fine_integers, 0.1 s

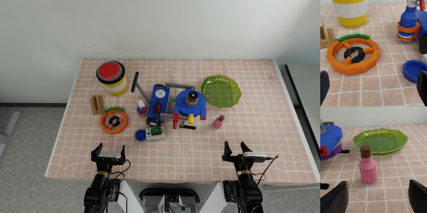R 186 -292 141, 96 0 -28, -1 -100 -5, 69. L 173 283 126, 93 -8 -36, -9 -100 -2, 101. Camera -42 36 947, 47 2 -88, 1 -100 -2
18569,-29220,14059,-24858,622,-18650,6851,17306,28271,12646,25550,-1418,17634,10140

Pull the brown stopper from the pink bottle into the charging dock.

21081,-28670,14662,-25360,-10,-17985,6784,17306,28271,12646,25550,-1418,17634,10140
